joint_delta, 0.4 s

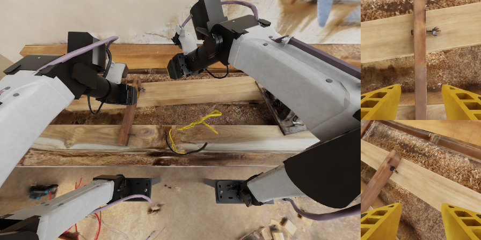R joints 25 103 93 -44 -19 3, 399 22 211, 36 55 -76, 55 -78 -30, 49. L joints -2 78 66 -54 1 2, 315 218 168, 41 -2 -91, -6 -100 -1, 50. Camera 58 7 553, 40 1 -92, 1 -100 -1

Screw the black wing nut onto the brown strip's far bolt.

done
